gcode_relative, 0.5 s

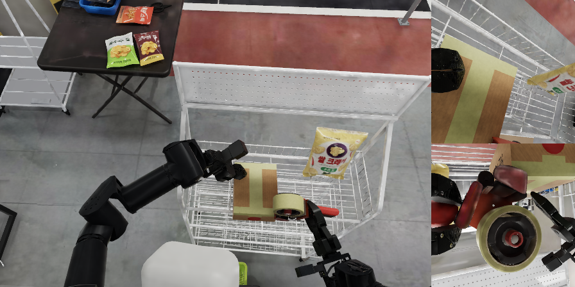R 381 -349 175, 94 33 4, -1 -8 100, 30. L 511 -138 131, 20 -58 -79, -95 -31 -1, 0. Camera 60 -40 1218, 47 1 -88, 2 -100 0

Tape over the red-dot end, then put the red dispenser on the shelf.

T1 G91 G1 X-0.9 Y-14.1 Z-0.7 A0.0 B0.0 C0.0 S0.0
T2 G91 G1 X0.0 Y0.0 Z0.5
